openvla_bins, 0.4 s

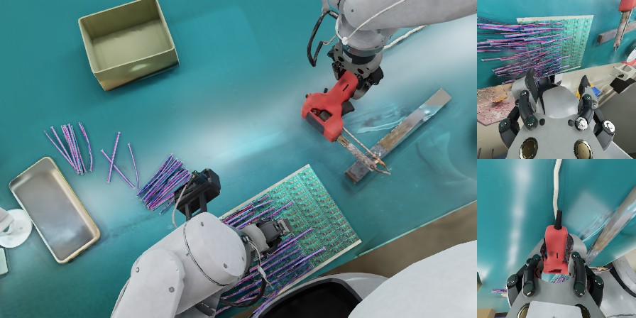R 207 -142 885, 9 31 95, 78 56 -26, 39. L 38 124 729, 37 5 93, 78 -57 -28, 78. Camera 850, 0 -28 -96

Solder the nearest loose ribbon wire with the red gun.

128 128 138 128 127 129 0 127 128 128 128 128 128 169
